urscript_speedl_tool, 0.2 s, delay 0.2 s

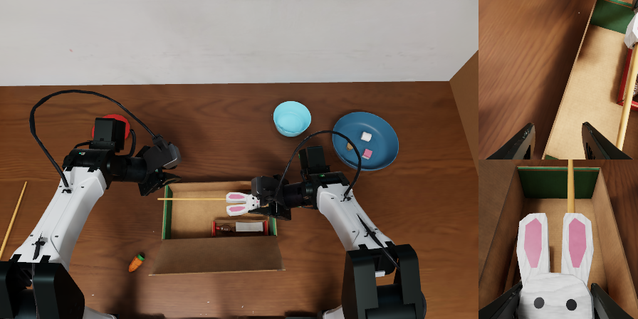R 43 777 226, -84 55 1, 0 -2 100, 43. L -156 734 290, 67 71 21, 35 -5 -93, 32. Camera 896, 1 91 41, 100 -1 0

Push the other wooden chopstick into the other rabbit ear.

speedl(in_tool([-0.002, 0.001, -0.001, 0.00, 0.00, 0.00]), a=5) # right
rq_move(255) # right
speedl(in_tool([-0.177, -0.169, -0.082, 0.32, -0.34, -0.49]), a=5) # left
rq_move(161) # left
